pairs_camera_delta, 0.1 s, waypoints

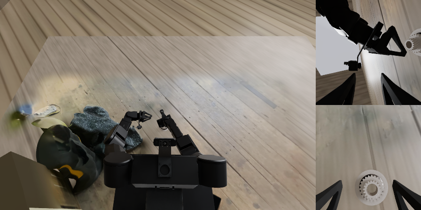R 40 130 1487, -28 -5 96, 88 -40 24, 79. L -63 97 1386, 97 6 23, -23 45 86, 39. Camera 1442, -2 -53 -85

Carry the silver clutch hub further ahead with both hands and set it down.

R: position x=+8 y=-10 z=-11 rotation rx=+0.6 ry=-0.2 rz=+0.3 grip=+1 | L: rotation rx=+0.0 ry=-0.2 rz=+0.0 grip=+1
